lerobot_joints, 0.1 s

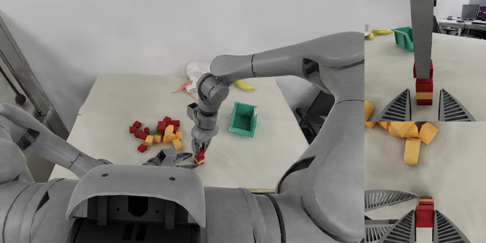R joints 26 -34 -128 -105 147 -51 -39, 417 -115 93, 0 1 -100, 57 -82 -1, 30. L joints 11 46 141 -119 -56 -22 35, 397 -91 46, 51 -75 -42, -83 -56 0, 51. Camera -86 -37 821, 67 0 -74, 4 -100 3
{"right_j1.pos": 26.0, "right_j2.pos": -34.1, "right_j3.pos": -127.8, "right_j4.pos": -104.6, "right_j5.pos": 147.4, "right_j6.pos": -50.9, "right_j7.pos": -38.8, "right_grip.pos": 25, "left_j1.pos": 11.0, "left_j2.pos": 46.0, "left_j3.pos": 140.6, "left_j4.pos": -118.9, "left_j5.pos": -55.9, "left_j6.pos": -22.1, "left_j7.pos": 34.9, "left_grip.pos": 43}

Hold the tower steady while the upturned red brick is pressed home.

{"right_j1.pos": 25.5, "right_j2.pos": -34.2, "right_j3.pos": -128.0, "right_j4.pos": -104.7, "right_j5.pos": 147.0, "right_j6.pos": -50.6, "right_j7.pos": -38.9, "right_grip.pos": 0, "left_j1.pos": 11.0, "left_j2.pos": 45.6, "left_j3.pos": 140.3, "left_j4.pos": -119.3, "left_j5.pos": -56.8, "left_j6.pos": -21.3, "left_j7.pos": 35.5, "left_grip.pos": 43}
